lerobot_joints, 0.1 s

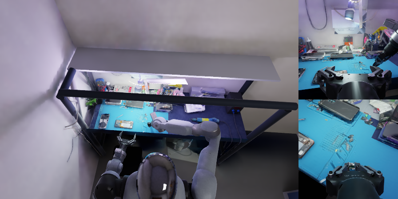R joints 15 73 -81 85 121 -24 41, 568 54 17, 44 24 -87, 48 -88 0, 15. L joints 109 -72 -34 -129 -15 13 -1, 424 208 127, 96 -17 -24, -17 -98 0, 102. Camera -100 19 1361, 56 4 -83, 7 -100 0
{"right_j1.pos": 14.9, "right_j2.pos": 73.5, "right_j3.pos": -81.5, "right_j4.pos": 84.8, "right_j5.pos": 121.0, "right_j6.pos": -23.9, "right_j7.pos": 40.6, "right_grip.pos": 15, "left_j1.pos": 108.6, "left_j2.pos": -72.4, "left_j3.pos": -33.6, "left_j4.pos": -129.4, "left_j5.pos": -15.3, "left_j6.pos": 13.2, "left_j7.pos": -0.8, "left_grip.pos": 100}

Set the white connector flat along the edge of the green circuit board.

{"right_j1.pos": 15.0, "right_j2.pos": 73.3, "right_j3.pos": -81.5, "right_j4.pos": 85.1, "right_j5.pos": 121.0, "right_j6.pos": -23.9, "right_j7.pos": 40.6, "right_grip.pos": 0, "left_j1.pos": 108.6, "left_j2.pos": -72.4, "left_j3.pos": -33.6, "left_j4.pos": -129.4, "left_j5.pos": -15.3, "left_j6.pos": 13.2, "left_j7.pos": -0.8, "left_grip.pos": 100}
